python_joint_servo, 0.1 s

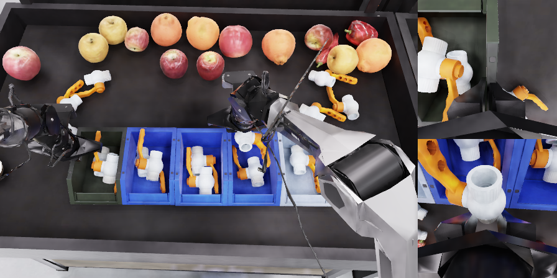R joints 31 127 -91 -14 46 37, 433 -82 112, 31 -4 -95, -3 100 -6, 28. L joints 2 117 -62 0 33 3, 370 310 71, 14 -1 -99, 0 100 -1, 2. Camera -3 1 845, 48 0 -88, 0 -100 1
right.servo_j([0.543, 2.217, -1.589, -0.251, 0.796, 0.654])
right.gripper.move(0.028)
left.servo_j([0.032, 2.039, -1.073, 0.001, 0.571, 0.044])
left.gripper.move(0.002)

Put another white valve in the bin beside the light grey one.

right.servo_j([0.528, 2.197, -1.366, -0.274, 0.651, 0.721])
right.gripper.move(0.013)
left.servo_j([0.030, 2.040, -1.076, 0.015, 0.553, 0.031])
left.gripper.move(0.000)
